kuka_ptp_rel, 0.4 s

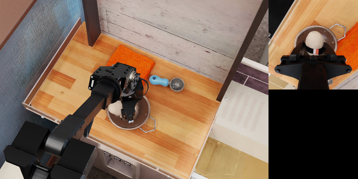R joints 6 3 32 2 53 55, 273 33 59, -2 0 -100, 76 65 -1, 41. Camera -14 -139 861, 38 20 -91, 46 -89 0

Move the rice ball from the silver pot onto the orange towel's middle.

PTP_REL {A1 0.06, A2 0.23, A3 -0.17, A4 0.00, A5 0.07, A6 0.06}
GRIP(0.0)
